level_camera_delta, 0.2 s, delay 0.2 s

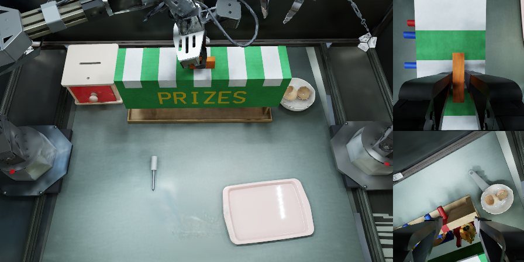R 208 528 592, -1 100 1, 90 1 -43, 45. L 16 530 445, 35 94 0, 1 0 -100, 14. Camera 770, 0 90 44, 100 -1 0

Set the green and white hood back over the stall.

R500500500500500500499 L499541505499500503486
